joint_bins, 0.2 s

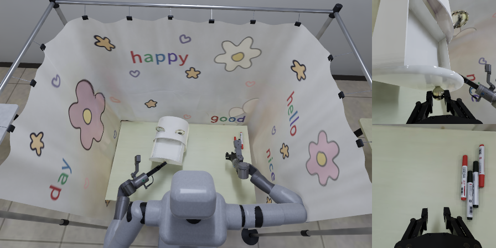R joints 21 72 -56 -120 89 18 -39, 418 -259 129, 67 10 -74, 12 -99 -2, 27. L joints 44 27 -18 -124 -91 44 -10, 313 169 192, 66 -69 -28, -5 -42 91, 21. Camera -86 38 1427, 49 0 -87, 3 -100 1

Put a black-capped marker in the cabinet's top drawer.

114 136 123 140 125 106 136 94 128 128 128 128 128 128 128 47
